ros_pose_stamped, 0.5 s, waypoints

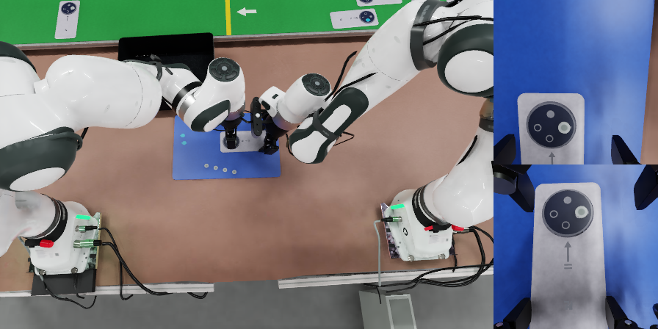R 255 -73 9, 0 34 -94, 100 1 0, 73. L 271 23 38, 0 0 -100, 100 1 0, 90. Camera -158 -8 1029, 31 -1 -95, -4 -100 0
right_pose: {position: {x: 0.2547, y: -0.0729, z: 0.0093}, orientation: {x: -0.691, y: -0.701, z: -0.123, w: 0.124}}
right_gripper: {position: 0.0734}
left_pose: {position: {x: 0.2711, y: 0.0232, z: 0.0378}, orientation: {x: 0.705, y: 0.709, z: -0.003, w: 0.000}}
left_gripper: {position: 0.0896}

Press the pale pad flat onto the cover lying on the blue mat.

right_pose: {position: {x: 0.2555, y: -0.0735, z: 0.0091}, orientation: {x: -0.692, y: -0.700, z: -0.123, w: 0.123}}
right_gripper: {position: 0.0596}
left_pose: {position: {x: 0.2703, y: 0.0260, z: 0.0368}, orientation: {x: 0.707, y: 0.707, z: 0.000, w: -0.001}}
left_gripper: {position: 0.0893}
